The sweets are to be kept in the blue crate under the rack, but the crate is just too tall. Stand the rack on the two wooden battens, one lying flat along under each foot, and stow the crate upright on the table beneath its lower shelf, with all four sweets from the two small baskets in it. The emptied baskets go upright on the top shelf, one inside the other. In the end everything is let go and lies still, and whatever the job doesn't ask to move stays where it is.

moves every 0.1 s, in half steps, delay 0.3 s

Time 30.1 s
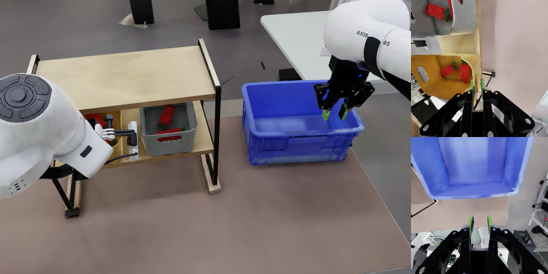C547 R585644399500600499600500506039e600568283 L439643367492590543515544412019e384571236

L510504465465500492480
L507500469476500496483
L507498473488502498493
L509498471
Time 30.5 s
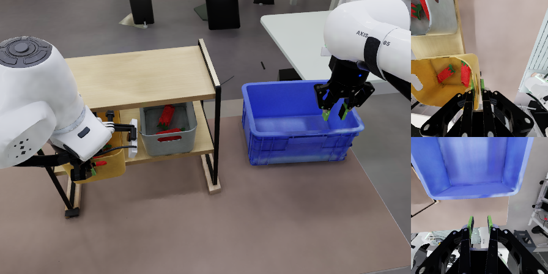C547 R585644399500600499600500506039e600568283 L440645360496598518516518403012e385570242

L507498469
L507490455
L512484441
L514486429
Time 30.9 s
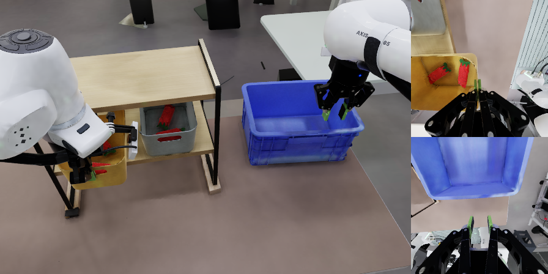C547 R585644399500600500600500506039e600568283 L441645355497599510516510402003e385570242

L516494430498502498497
L525500437498510498497
L532496442500516500497
L545492451500524500497
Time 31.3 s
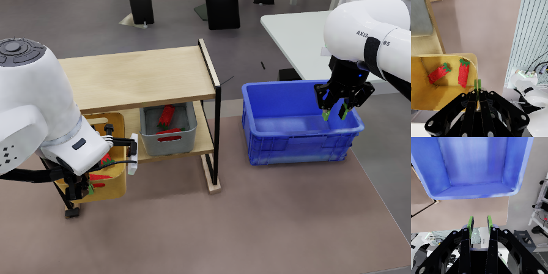C547 R585644399500600500600500506039e600568283 L443643343497600510515510402003e380572235

L552492456498530500497
L558492469498534498497
L559494473498534500497
L564498482500534500497
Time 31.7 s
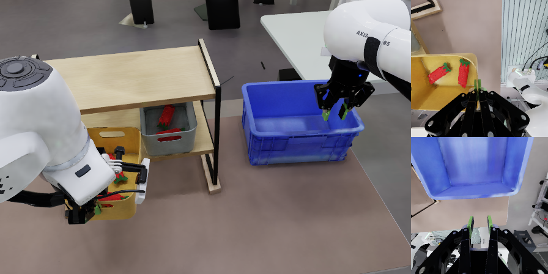C547 R585644399500600500600500506039e600568283 L452642331499600510498510400003e377574232

L563502488500534500497
L561506498498532498497
L559508502498530498497
L561514510498530498497
